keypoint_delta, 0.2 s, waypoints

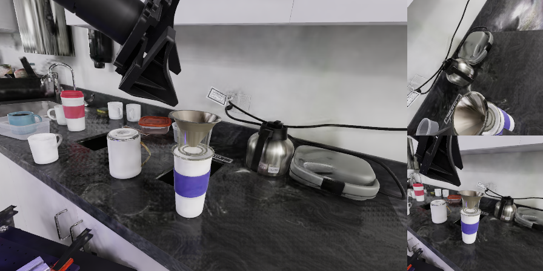R -48 35 333, 78 48 39, 6 57 -82, 74. Camera 348, 3 34 94, 100 -8 0

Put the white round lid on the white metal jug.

R496488495501496501506494500
